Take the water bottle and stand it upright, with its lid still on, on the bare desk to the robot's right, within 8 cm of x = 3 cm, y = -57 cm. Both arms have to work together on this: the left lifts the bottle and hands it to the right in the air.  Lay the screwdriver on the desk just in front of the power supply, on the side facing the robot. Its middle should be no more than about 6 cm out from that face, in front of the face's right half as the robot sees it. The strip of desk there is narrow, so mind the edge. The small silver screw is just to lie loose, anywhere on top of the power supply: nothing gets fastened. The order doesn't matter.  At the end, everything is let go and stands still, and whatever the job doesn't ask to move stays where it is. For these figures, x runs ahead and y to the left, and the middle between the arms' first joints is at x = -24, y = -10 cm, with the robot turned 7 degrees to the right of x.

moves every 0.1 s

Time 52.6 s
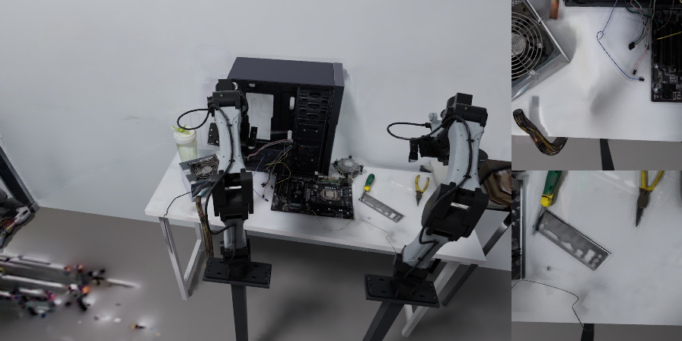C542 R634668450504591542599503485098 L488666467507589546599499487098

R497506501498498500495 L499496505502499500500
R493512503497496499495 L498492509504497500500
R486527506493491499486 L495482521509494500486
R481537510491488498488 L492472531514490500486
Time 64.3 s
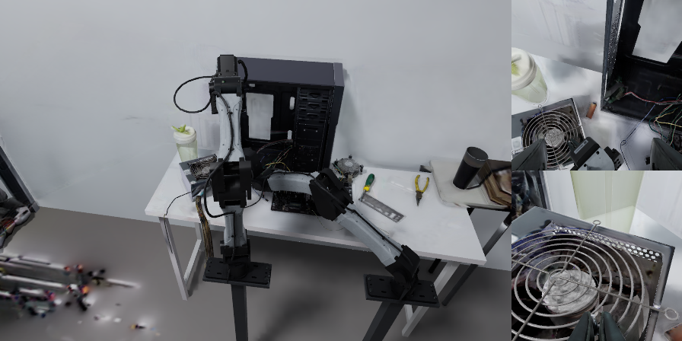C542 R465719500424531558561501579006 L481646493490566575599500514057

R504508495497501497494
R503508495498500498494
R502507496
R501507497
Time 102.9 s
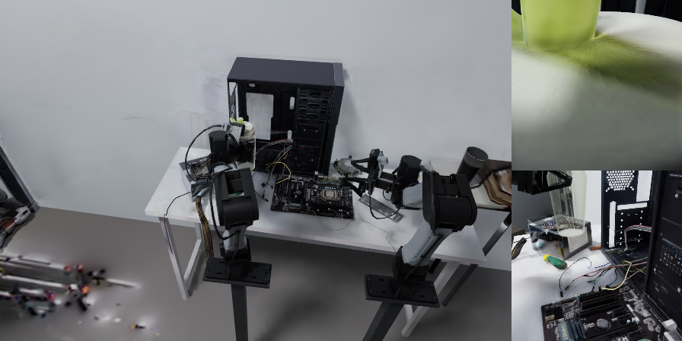C542 R581692466411506546546503589097 L493685498539519590592495462076

L577492474506530501490
L576493473505530501490
L575493473505531500490
L574493473506531500490
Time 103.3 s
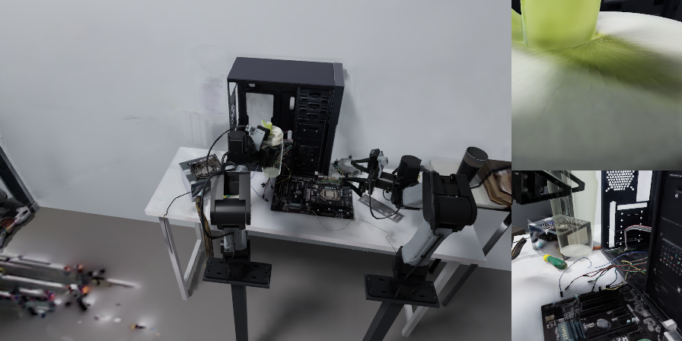C542 R581692466411506546546503589097 L518685491565519574576495435076

L573495475505531500490
L573493476505531500490
L571488478507531499490
L569483478508530498490
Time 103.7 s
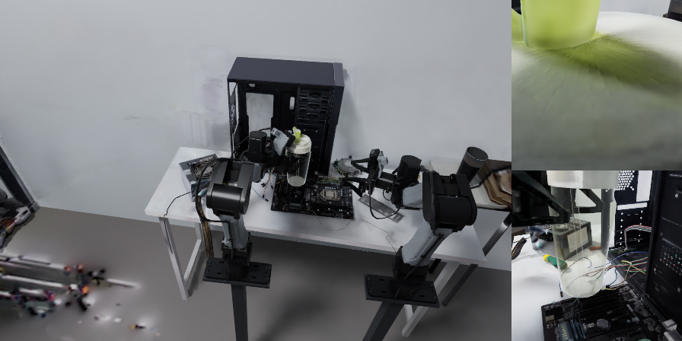C542 R581692466411506546546503589097 L544689483587520545547492412076

L559484480508526498490
L551485482507523497490
L536484487507517497490
L527484489507514497490
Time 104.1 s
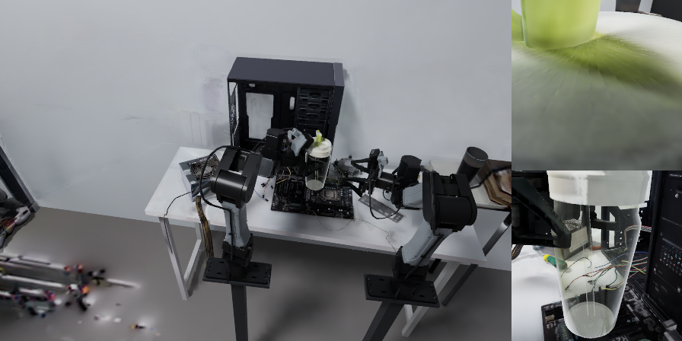C542 R581692466411506546546503589097 L559690479595519526528492404076

L516483492507509497490
L510483494507506498490
L506484496507505498490
L505484497507504498490
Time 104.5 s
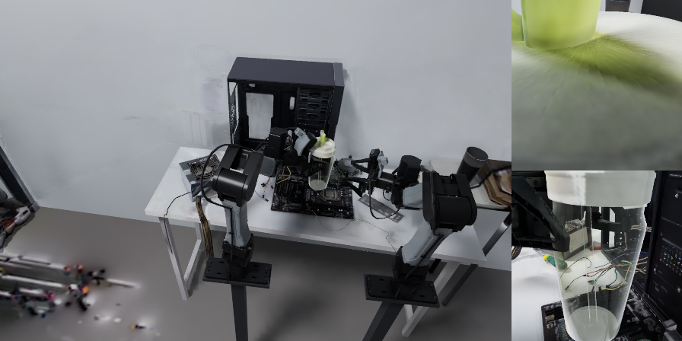C542 R581692466411506546546503589097 L561689478596518523525493403076

L504485497506504498490
L504486497505503498490
L504488497504503498490
L502491497503502498490
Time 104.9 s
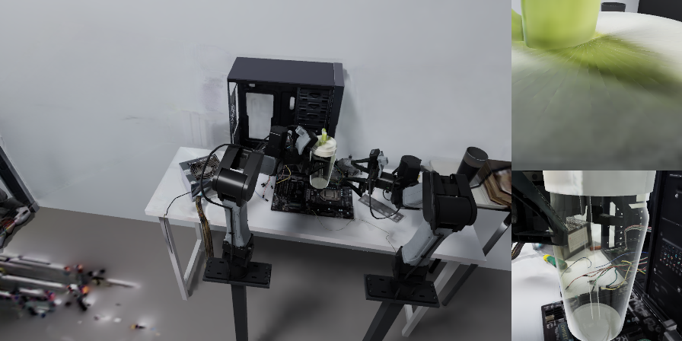C542 R581692466411506546546503589097 L562687478596517521522496403076

L501493498
L500495499
L500496499
L500497500
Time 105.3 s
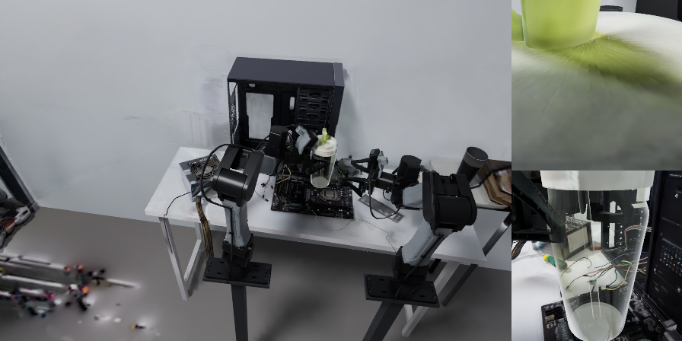C542 R581692466411506546546503589097 L563686478597516520521497402076

L500497500
L500498500
hold
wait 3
R491501505
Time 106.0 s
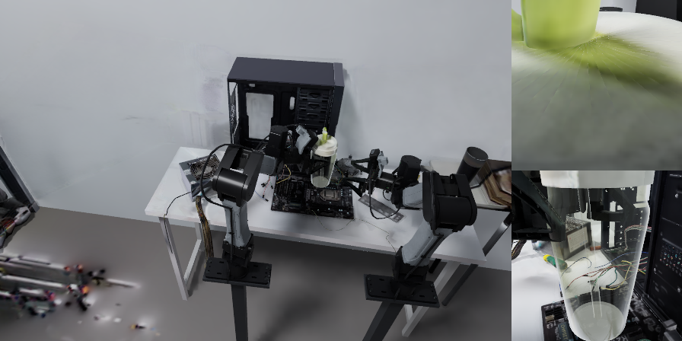C542 R581692466411506546546502589097 L563686478597515520521498402076

R481503510
R471505517
R469507522497501500500
R472504525497502500500
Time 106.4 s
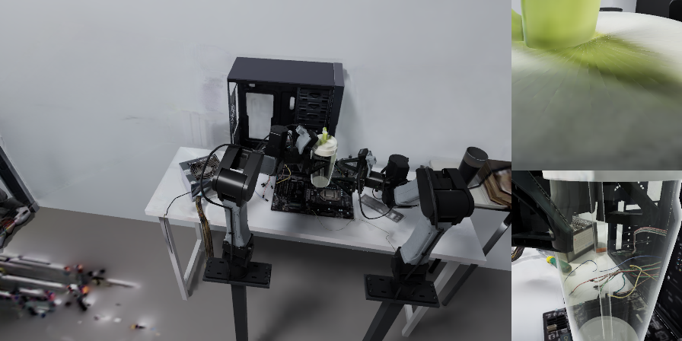C542 R572694469410506543544502590097 L563686478597515520521498402076

R483500520499503500500
R486500518499503501500
R486499516
R484500516
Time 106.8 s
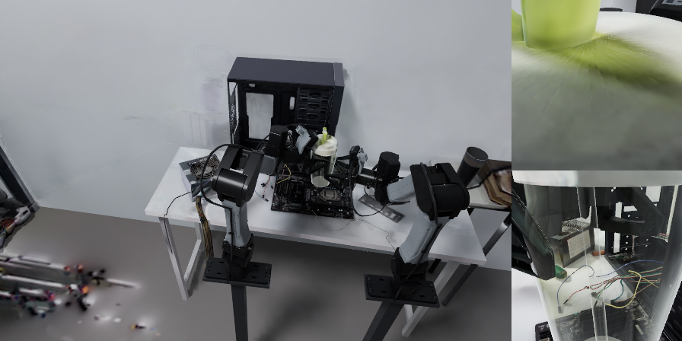C542 R567694472411507545545502589097 L563686477597515520521498402076

R486500515
R488499513
R490499512
R493499510
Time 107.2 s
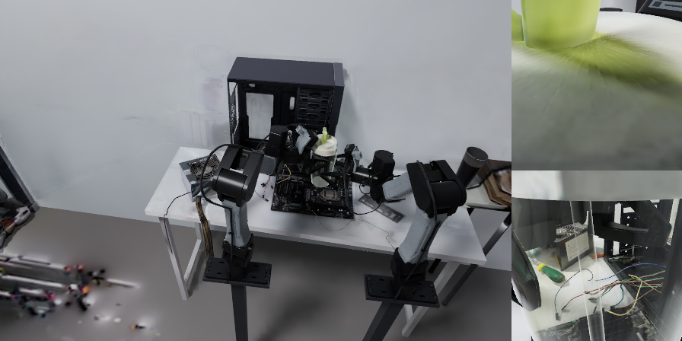C542 R564694475411507545546502589097 L563686477597515520521498402076

R493500510
R491500509
R489500510
R491500509
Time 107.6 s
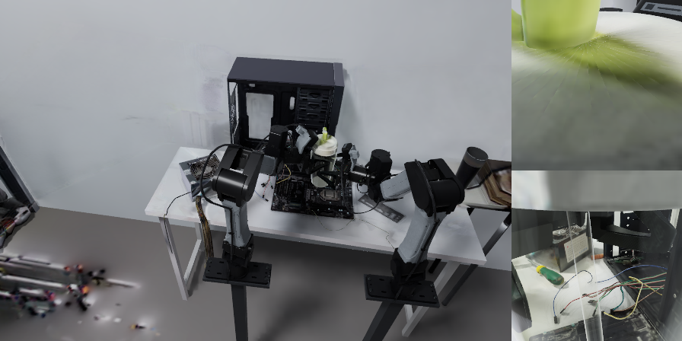C542 R562694476411507545546502589097 L563686478597515520521498402076

R494500508
R496500507
R497499506
R497499506
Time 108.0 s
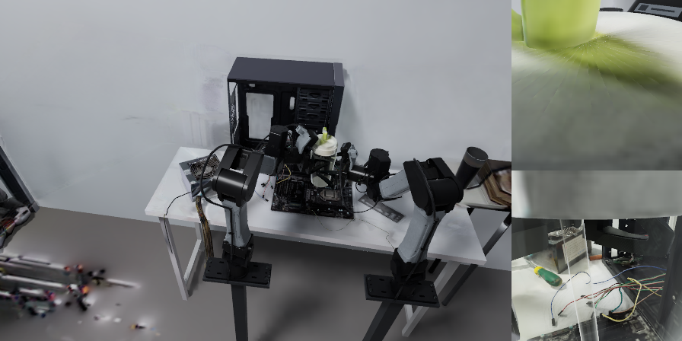C542 R561694477411507546546503589097 L563686478597515521521498402076

R497500504
R498500502
hold
hold
